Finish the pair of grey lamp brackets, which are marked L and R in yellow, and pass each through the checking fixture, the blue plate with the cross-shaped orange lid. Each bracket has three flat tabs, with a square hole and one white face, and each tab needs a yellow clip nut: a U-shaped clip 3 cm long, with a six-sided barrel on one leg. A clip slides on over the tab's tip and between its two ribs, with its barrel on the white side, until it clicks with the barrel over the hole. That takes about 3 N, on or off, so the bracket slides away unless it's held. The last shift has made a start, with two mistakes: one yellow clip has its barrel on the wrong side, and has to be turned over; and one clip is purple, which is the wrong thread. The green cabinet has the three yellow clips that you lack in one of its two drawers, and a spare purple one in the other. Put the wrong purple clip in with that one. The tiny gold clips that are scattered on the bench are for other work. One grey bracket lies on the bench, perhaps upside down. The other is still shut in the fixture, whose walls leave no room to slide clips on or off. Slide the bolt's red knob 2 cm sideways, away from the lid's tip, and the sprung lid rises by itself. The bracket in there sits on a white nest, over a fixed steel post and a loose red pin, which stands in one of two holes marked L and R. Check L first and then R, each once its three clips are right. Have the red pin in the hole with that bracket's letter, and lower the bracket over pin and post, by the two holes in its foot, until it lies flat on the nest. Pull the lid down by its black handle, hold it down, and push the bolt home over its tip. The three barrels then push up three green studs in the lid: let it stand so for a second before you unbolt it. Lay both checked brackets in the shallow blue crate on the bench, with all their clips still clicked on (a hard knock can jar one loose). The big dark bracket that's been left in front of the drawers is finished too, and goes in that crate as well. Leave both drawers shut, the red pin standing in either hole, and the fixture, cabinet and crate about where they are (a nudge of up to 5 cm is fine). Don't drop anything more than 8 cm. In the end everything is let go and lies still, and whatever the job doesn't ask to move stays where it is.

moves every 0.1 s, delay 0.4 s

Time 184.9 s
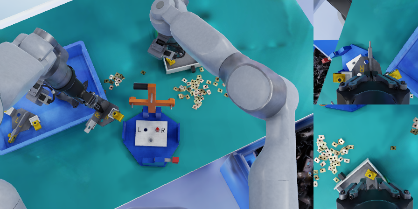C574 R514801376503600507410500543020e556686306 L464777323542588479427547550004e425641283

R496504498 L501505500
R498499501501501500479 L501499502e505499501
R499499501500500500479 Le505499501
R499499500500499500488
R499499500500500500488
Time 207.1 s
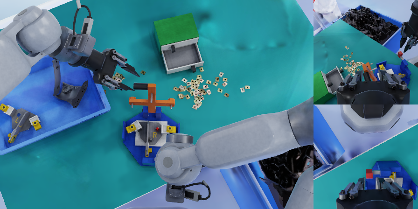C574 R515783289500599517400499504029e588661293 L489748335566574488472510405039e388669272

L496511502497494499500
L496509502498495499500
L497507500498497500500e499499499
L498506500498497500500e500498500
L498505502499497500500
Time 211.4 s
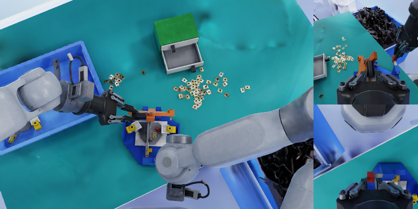C574 R516791291501599517400500502018e585665296 L490768316571570498496501400019e377678260

L499526476
L499523479
L499524484
L499530484
L499525487
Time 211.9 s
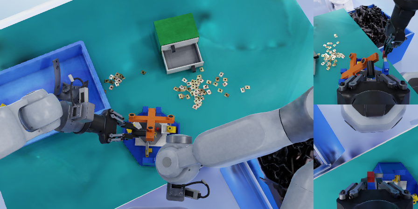C574 R516791291501599517400500502018e585665296 L490777304571570497495501400019e374681256

L499524491
Re504503500 L499529491
Re504503500 L499526493
L499518497
L499514498
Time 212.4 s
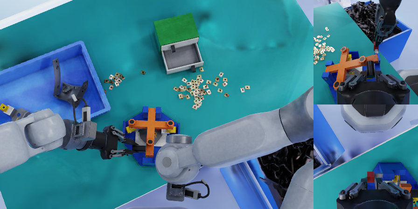C574 R516791291501599517400500502018e585665296 L490788298571570497495500400019e373685257

L499512498
L499507499
L499504499
R496500500 L499502499
R492500500 L499502499
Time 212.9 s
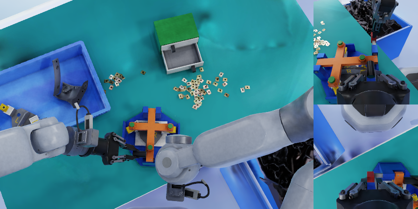C574 R516791291501598517400500502018e585666296 L489797296571570497495500400019e375688260

R490500500 L499502499
R489500500 L499502499
R489500500 L499502499
R489500500 L499501499
R494500500
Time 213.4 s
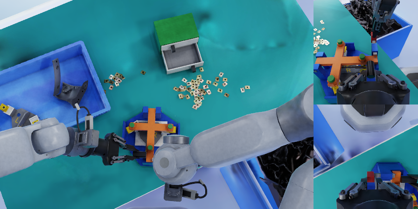C574 R513791291501598518400500502018e583666297 L489798296571570497495500400019e375689260

R497500500e503505501
R497500500e504505501
R497500500
R500500500499500501514 L499501499500500500522
R502500500499500501510 L499501499500500500522
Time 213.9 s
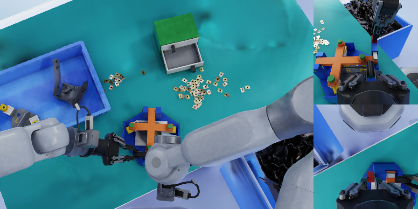C574 R511791291502598518400501502018e580667298 L489798296571570497495500400019e375689260

R502500500500500501508 L499501500500500500517
hold
L490489501
L480478501
L477474504
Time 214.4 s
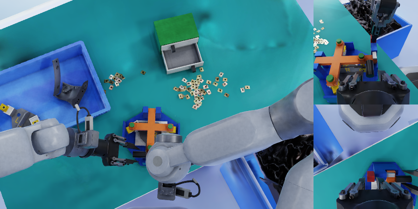C574 R511791291501598517400500502027e582668298 L489798295571570497495500400038e375688260

L481479504
L485483502
Re505506500 L491490502
Re505507501 L493491502
L492491501
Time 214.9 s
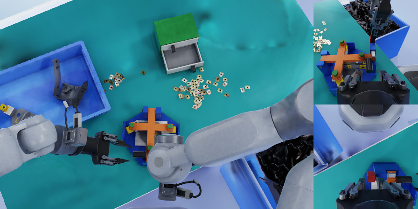C574 R511791291500598517400500502027e582668298 L481790296571570496495500400039e371686251

L492491502
L494493501
L495494501
L495494501
L495495501
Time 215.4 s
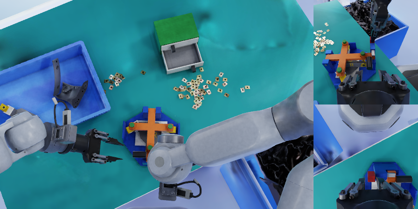C574 R511791291500598517400500502027e583670298 L477786296571570496495500400039e368685245

L495495501
L496495501
Re504505500 L497496502
Re504505500 L499497501
L499498501
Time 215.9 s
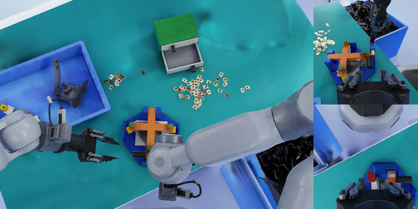C574 R511791291500598517400500502027e583670298 L475784296571570496495500400039e367685241

hold
hold
hold
hold
hold
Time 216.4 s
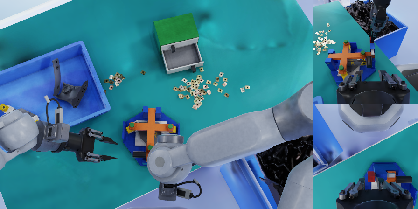C574 R511791291500598517400500502027e584671298 L474783296571570497495500400039e367685240

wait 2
L500501504505505503475
L499502507510511506475
L501500509512513506482
L501500508512514506495
R506499500 L501500508512514507500
R511499500 L501500508512514507500
R514500500 L501500508511515506500
R515501500 L501500508510515506500
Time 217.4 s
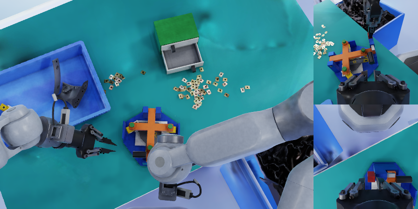C574 R511791291500598517400500502027e585671298 L473784299565576497480513403015e368684244

R515501500 L500501509510515506500
R515500500 L500501509510515506500
R509500500 L499501509510515507500
R507501500 L499500509509516507500
R504501500 L500500508508516506500
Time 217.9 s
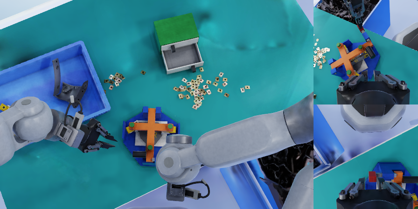C574 R516791291500598517400500502027e589670296 L473785302555584497453528416015e371680251

R504501500 L500501510508516506500
R500498499 L500502509508516507500
R496495499 L500501509508517507500
R496481497 L500501508507517507500
R496470497 L499501510506517507500
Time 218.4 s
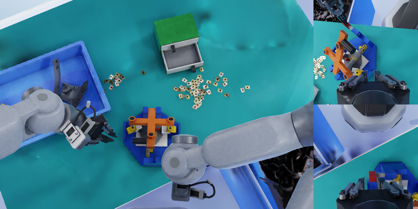C574 R518790291499598518400499502028e592669294 L472786306544590498429533438015e376676258

R504481505502507502471 L499501509506517506500
R511497513503514504471 L499501510506517506500
R516506515502517504482 L500501509505517507500e516489517
R516507515502516504500e519503490 L500501509505517507500
R517507516502516504500e520503489 L503502508504516507500
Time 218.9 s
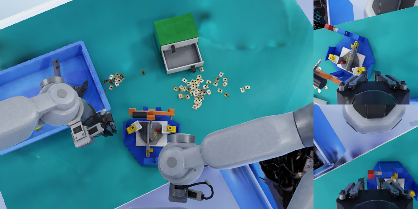C574 R517783290500598517400500504023e593666293 L472787310532595498410530468015e382672267

R518506517502517504500 L506504507503515507500
R514505514502514504500 L520505504501509507500
R512505511501512504500 L531507501500502507500
R511505510501511503500 L538508499500501507500
R508504507501507502500 L524506499500501505500
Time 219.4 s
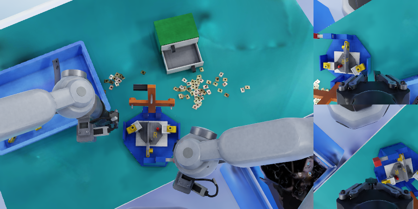C574 R525785298499597522406491532000e603668287 L472788315520598500402520499015e391667275

R507504506501507502500 L524506500500501504500
R509504509501509503500 L528507501500499506500
R509504509501509503500 L535506499499501506500
R508503507501508502500 L526505500499501504500
R509504508501509503500 L513503502
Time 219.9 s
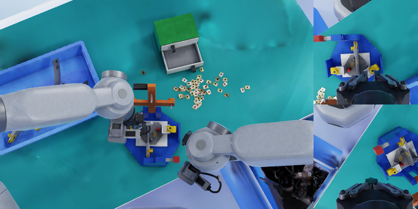C574 R530786303498597525413485548000e610672283 L485791315508600500400508505015e408665288

R511505511501511504500 L504502501
R512505510501511503500
R507503506501506501500
R505502505500504501500
R505502506500505502500
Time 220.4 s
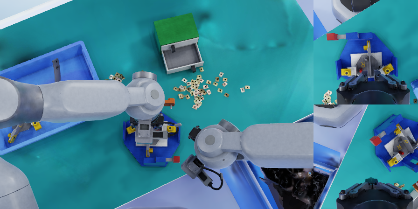C574 R534788307496596528423479560000e615675279 L495793315501600500400501505015e422666295

R505502506501506502500
R504502505501505502500
R504502505501504502500
R504502505501505502500
R504501505500505502500 Le496505500
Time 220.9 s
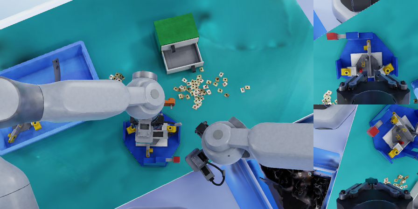C574 R537789310497596529431477568000e619677276 L496793315501600500400501505015e422666295

R503501504 Le495506500
R501500503
hold
hold
hold
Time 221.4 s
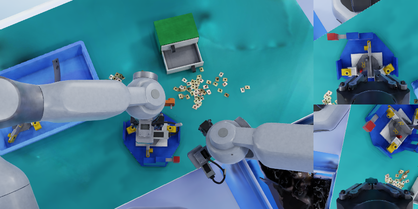C574 R539790311496595530437474573000e621679274 L496793314501600499400501505015e422667296

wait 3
L499510500501498500500
L499521501500497500500
L498525498
L498522500500499501500
L499519500
L500518498
L499517499
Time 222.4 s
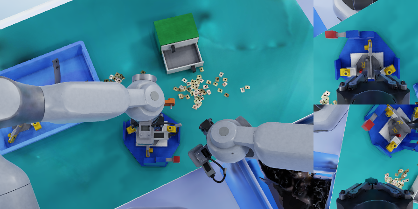C574 R539790312496595531437474573000e621680274 L496799315501600500400501502015e422671297

L499517499e500516503
L499511499e498512502
L500504498
L501499501500500500485
L500500501500500500485
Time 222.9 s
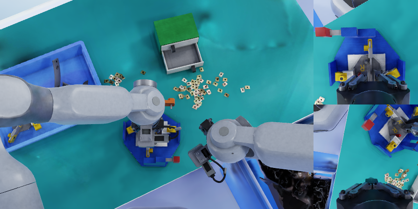C574 R539790312496595531437474573000e621680274 L496807315501600500400501502015e424676299

L500500500500500500493
hold
hold
hold
L500493500
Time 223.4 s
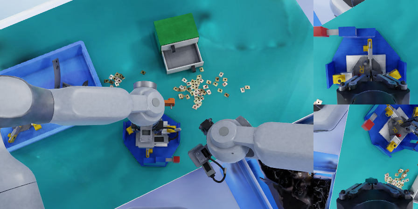C574 R539790312496595531437474573000e621680274 L495809315500600500400500502004e424679299

L500485500
L500477501
L500473500
L500467501
L498463501501500500497
L498469502
L491473499505502503497
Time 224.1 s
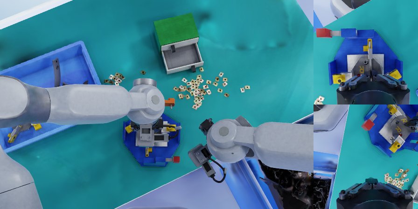C574 R539790312496595531437474573000e621680274 L495803315500600500400500501004e422675298

L481473498507503506497
L480473497507503506497
L476476499508501506497
L471478499508501506497
L469478499508502507497
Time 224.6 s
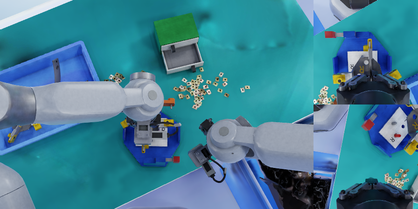C574 R539790312496595531437474573000e621680274 L492788315497600504400497502004e418666293

L480486500505501504497
R499502505501505502500 L480490500504500503497
R497504510502510504500 L471488503506498503497
R498505512502512504500e449427522 L466485504507498504497
R503502510502508499500e451435520 L478490501504499503497
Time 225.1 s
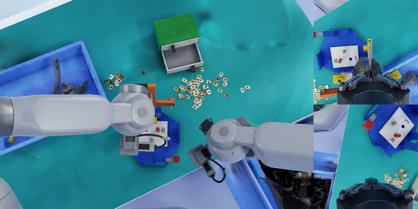C574 R539790312496595531437474573000e620678274 L479776316487597518401486504004e412656286

R509501513503508499500e468463510 L478493502503498502497
R505503514502510503500 L470492506504497501497
R501505512501511504500 L463491507505496501497
R499503507501508502500e484489506 L477494503503498501497
R499503507501507502500e486491506 L478497504502497500497
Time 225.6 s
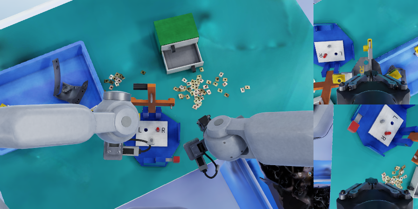C574 R537791317494594534452468581000e608662281 L466771318482595527402481500004e404652278

R499504511501509504500 L470498508502496499497
R499505513501511505500 L463498509502494499497
R499503507500507503500e493497504 L477498506502496500497e488500485
R498503507501507503500e491495504 L478501508501495498497
R499504511501510504500 L472503512501493497497
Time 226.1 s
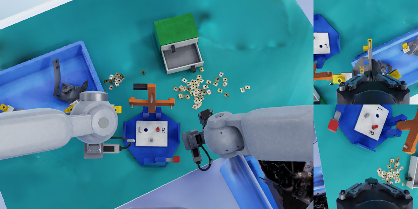C574 R537793322494593537468463588000e603659283 L451768322480593531402481493004e394652270

R499506511501511505500 L463504514501491497497
R498502508501507504500e492496503 L477502509500495498497
R497503507500507504500e487491505 L478505510499494497497
R499503512501509504500 L474508514499492496497
R499505513501511505500 L465511516498490496497
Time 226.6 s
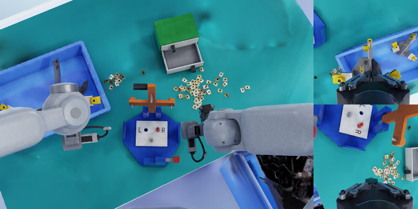C574 R536795326494592539485460591000e602661285 L439769326480593531403484483004e386655262

R498503507500507504500e489495504 L478507509498494497497
R498503508501507504500e484490505 L479509510498493496497
R500503512502509504500 L476513513497491495497
R500505512501511505500 L467515516496489495497
R496505512500512507500e491501505 L469516517495489494497
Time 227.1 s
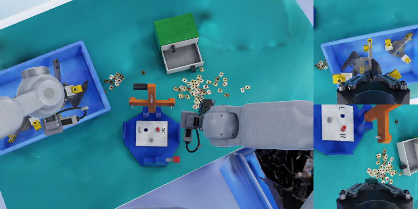C574 R535797331492591541503459591000e601663286 L426772333481594527405489472004e381660257

R495505514501512507500e486497506 L470518518495488494497
R499504514501510505500 L472517517495489495497
R499506513501511506500 L475518517495489494497
R496505515501513508500e498508504 L475519519494488493497
R496505512500511507500e495504504 L478516516495490495497
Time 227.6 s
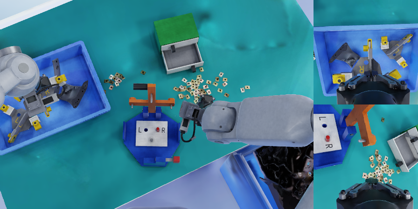C574 R533799336491589544525459588000e597663289 L414779340487598518410496458004e380664259

R498504513501511506500 L480519516496491496497
R498506514501513508500 L484525515495492495497
R496505511500509507500 L485521511496494497497
R497504512500510507500 L491524507499496498497
R496504514501512508500 L498530505
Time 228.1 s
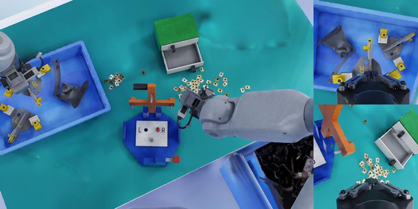C574 R532801343490587548547461580000e595666291 L403788347495600506419499442004e383669267

R497504512501510507500 L498529500
R496505513500512508500 L499526500
R496506517500515510500 L500526503e509512512
R495507520501516512500 L500523500
R496507520501516512500 L498516499
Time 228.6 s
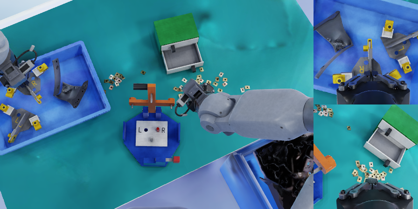C574 R530803350489585551566468568000e598673292 L399802351500600501423501436004e387677274

R496507519500516512500 L497508500
R495506519500515512500 L499503501
R496506520500515511500 L500500501
R496506519500514511500
R496504519501509508500
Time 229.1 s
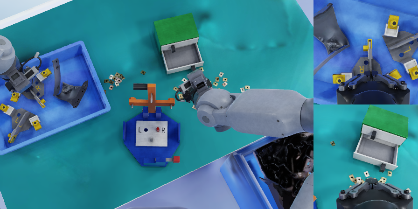C574 R528806358487582555587482547000e600682293 L399812351500600501423501436004e389681278

R496503517500505504500
R494501522
R490499527
R490499533
R490499536
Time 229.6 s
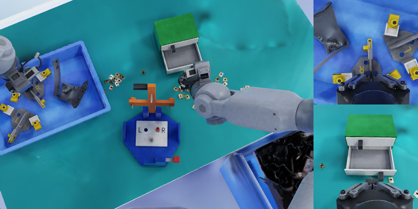C574 R527809368486580559597498526000e600690294 L399812351500600501423501436004e390682278

R494498523
R495498518
R494500519
R493499519
R496499514
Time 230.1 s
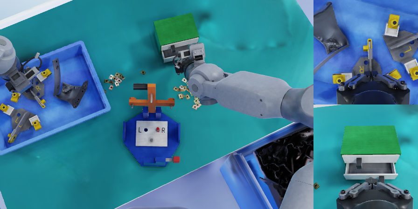C574 R523809381486580559597498525000e593693297 L399812351500600501423501436004e390682278

R498499507
R498498505
R500494498
R501492493
R502492490
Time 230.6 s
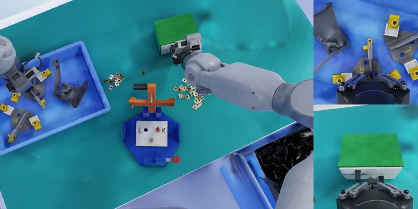C574 R522810388486580558597498525000e589694299 L399812351500600501423501436004e390682278

R501495493
R501496495
R502496495
R502497495
R502497495
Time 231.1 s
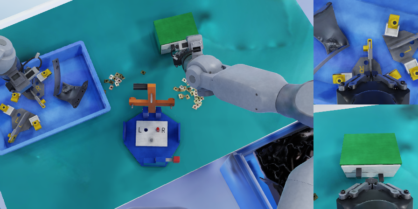C574 R522808386486580559597499525000e591693298 L399812351500600501423501436004e390682278

R502497495
R502497495
R502498496
R502499498
hold
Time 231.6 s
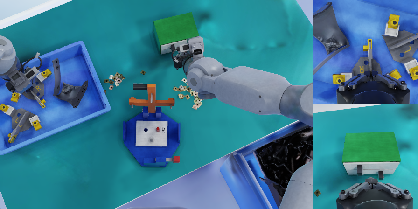C574 R522806383486580559597499525000e593692298 L399812351500600501423501436004e390682278

hold
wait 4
R501493495501500500530 L500500500499500500517
R503486490501500500530 L500500500499500500517
R502484487500500500524 L499500500500500500514
R502484487499500500507 L499501498
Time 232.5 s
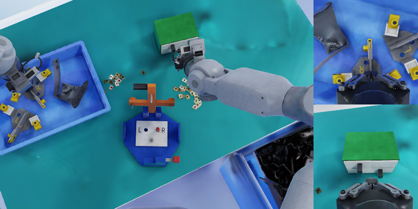C574 R523805382486580559597499525000e594690297 L399812351500600501423501436004e390682278

R501484487 L499488498
R502483487 L499474499
R500490491 L500479502
R498497496 L501483500
L500483497
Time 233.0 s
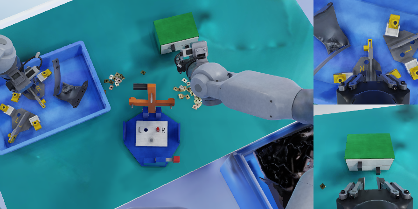C574 R525798377487579559597498525029e598686294 L399811351500600500423500436019e390681278

L500479500
L500488499
L500492498
L500492497
L499490499
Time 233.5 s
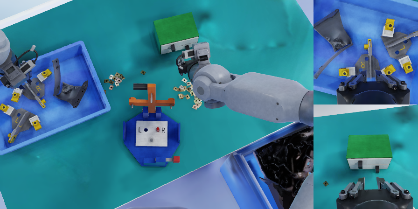C574 R525795375486579559597498525029e600684293 L399801352500600501423500436019e388676275

L500492499
L499494499
L500495498
L499495498
L500495498
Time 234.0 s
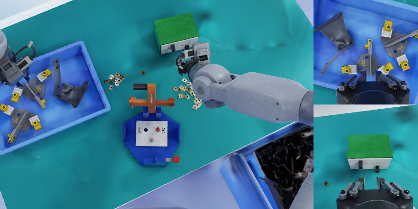C574 R525795374486580559597498525029e600684293 L399795352500600501423501436019e387673274

L499495499
L499498499
L499500498
hold
hold
